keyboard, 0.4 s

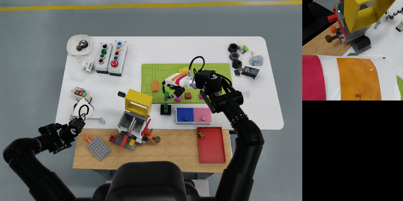R 54 996 474, -60 64 -48, -63 -2 77, 22, tips -71 113 181, -80 165 200, -69 120 145, -87 120 134, -108 124 127. L -373 1161 434, -33 94 -3, 32 15 94, 34, tips -1 139 171, 4 196 183, 17 144 132, 32 153 122, 53 161 116. Camera 1207, -1 91 41, 100 2 0

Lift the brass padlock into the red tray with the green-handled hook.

R> d3 f11 w1 q1 x16 L> z4
